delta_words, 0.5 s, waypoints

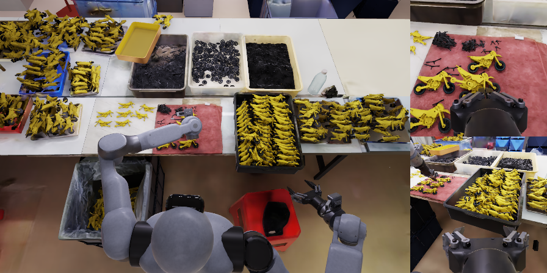R 421 1068 365, -28 59 75, 94 1 34, 90. L -77 1211 743, -8 86 50, 99 1 15, 3. Camera 1274, 1 87 49, 100 -1 0

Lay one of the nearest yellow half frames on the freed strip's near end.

L right 138 up 2 near 125 tipnear 1 cw 29 close 3
